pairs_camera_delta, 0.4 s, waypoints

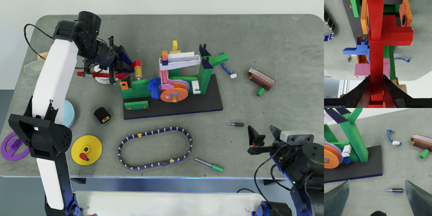R 287 60 685, -22 -59 78, 96 1 28, 69. L -95 -126 759, 67 25 70, -10 -90 42, 14. Camera 851, -1 -43 -90

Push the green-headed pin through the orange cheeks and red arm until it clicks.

R: position x=+0 y=+0 z=+0 rotation rx=+0.0 ry=+0.0 rz=-0.1 grip=+1 | L: position x=+5 y=-1 z=-7 rotation rx=-0.2 ry=+1.4 rz=-0.6 grip=-14
